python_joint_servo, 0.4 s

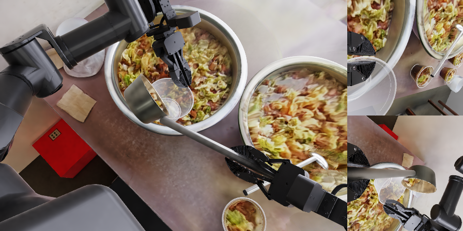R joints -94 -71 114 -124 -42 -4 37, 317 -48 381, -9 84 -54, 94 24 23, 20. L joints -35 41 -33 -78 8 26 -92, 428 196 246, -24 -74 -63, -93 -2 38, 9. Camera 171 10 962, 21 19 -96, 67 -74 0
right.servo_j([-1.638, -1.237, 1.990, -2.172, -0.741, -0.075, 0.648])
right.gripper.move(0.020)
left.servo_j([-0.618, 0.721, -0.570, -1.359, 0.142, 0.456, -1.607])
left.gripper.move(0.009)

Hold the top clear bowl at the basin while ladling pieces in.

right.servo_j([-1.643, -1.075, 1.841, -2.003, -1.147, 0.298, 0.890])
right.gripper.move(0.000)
left.servo_j([-0.653, 0.758, -0.643, -1.355, 0.212, 0.446, -1.564])
left.gripper.move(0.000)
